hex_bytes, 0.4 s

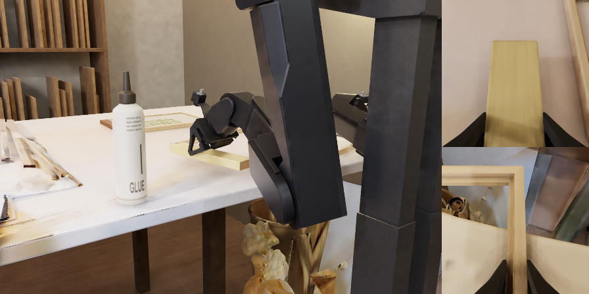R 424 267 1181, 47 72 51, 73 0 -68, 17. L -54 235 953, -53 70 48, 68 1 74, 46. Camera 280, 0 23 97, 100 0 0

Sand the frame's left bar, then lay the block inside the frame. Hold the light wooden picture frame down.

7FC8037FE800800800E4F69191D7197FA8057D79E5
